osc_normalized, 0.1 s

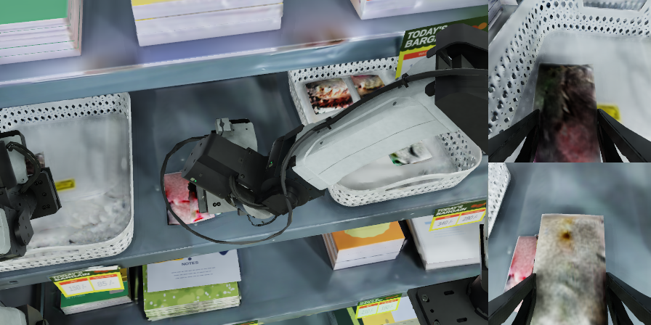R 259 29 46, 68 17 -72, 9 -99 -15, 71. L 313 347 44, 78 10 -62, 13 -99 0, 60. Camera -205 86 695, 60 -12 -79, -19 -98 0

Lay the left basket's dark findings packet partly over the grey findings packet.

[0.001, 0.001, 0.003, -0.002, 0.002, 0.004, -0.39, 0.000, 0.000, 0.000, 0.000, 0.000, 0.000, -0.12]
